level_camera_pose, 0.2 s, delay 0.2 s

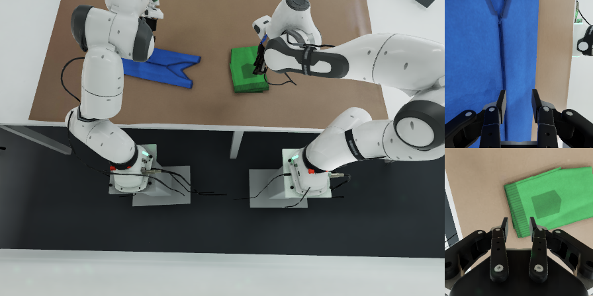R 148 891 588, -21 98 3, 14 0 99, 36. L -344 1010 727, -18 67 -72, -16 -74 -65, 36. Camera 1055, 1 96 27, 100 -1 0
R537723397479598503514500599036 L414752432482567428484426435036

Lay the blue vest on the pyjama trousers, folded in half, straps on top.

R537723397479598503514500599037 L418739442485568428487427433037
